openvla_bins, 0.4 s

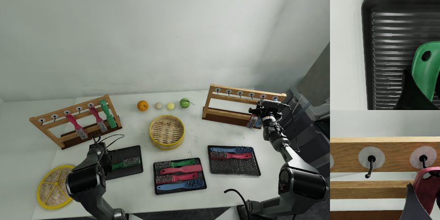R 506 -29 860, 24 -59 77, 97 17 -17, 28. L -311 321 914, -4 65 76, -19 -75 63, 29. Camera 926, -2 -62 -79

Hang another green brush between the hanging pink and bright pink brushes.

128 128 128 128 128 128 32 128 128 129 127 128 128 31
